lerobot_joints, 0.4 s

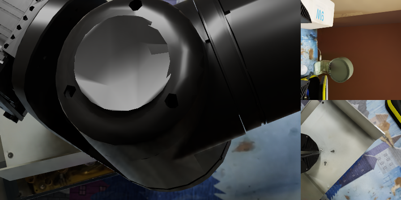R joints -73 -12 102 -115 -162 -53 -78, 299 62 117, 0 1 -100, -61 -79 -1, 4. L joints 21 10 4 -137 9 38 -5, 471 223 213, 95 -16 -28, -17 -99 0, 94. Camera 152 -18 854, 18 3 -98, -8 -100 -4
{"right_j1.pos": -72.6, "right_j2.pos": -12.2, "right_j3.pos": 101.9, "right_j4.pos": -114.8, "right_j5.pos": -162.3, "right_j6.pos": -52.5, "right_j7.pos": -78.0, "right_grip.pos": 4, "left_j1.pos": 20.6, "left_j2.pos": 10.4, "left_j3.pos": 3.8, "left_j4.pos": -136.8, "left_j5.pos": 9.4, "left_j6.pos": 37.8, "left_j7.pos": -5.3, "left_grip.pos": 100}

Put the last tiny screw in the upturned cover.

{"right_j1.pos": -72.4, "right_j2.pos": -9.2, "right_j3.pos": 102.4, "right_j4.pos": -111.5, "right_j5.pos": -162.4, "right_j6.pos": -50.6, "right_j7.pos": -77.8, "right_grip.pos": 0, "left_j1.pos": 20.6, "left_j2.pos": 10.4, "left_j3.pos": 3.8, "left_j4.pos": -136.8, "left_j5.pos": 9.4, "left_j6.pos": 37.8, "left_j7.pos": -5.3, "left_grip.pos": 100}
